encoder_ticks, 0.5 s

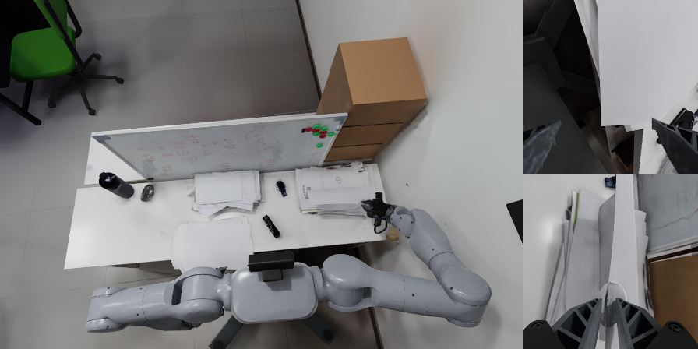R joints -46 21 2 -104 8 -29 13, 290 -426 192, 53 38 -76, 83 -3 56, 9. L joints 114 -8 -11 -119 -154 -19 -33, 43 189 39, 46 -45 -77, 82 -11 56, 82. Camera 39 19 1357, 34 -2 -94, -8 -100 -1
1520,2282,2068,870,2137,1719,2198,9,3346,1958,1922,699,301,1830,1673,82

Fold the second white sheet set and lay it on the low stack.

1525,2015,2182,1114,2189,1771,2371,0,3332,1787,1918,942,428,1895,1482,83
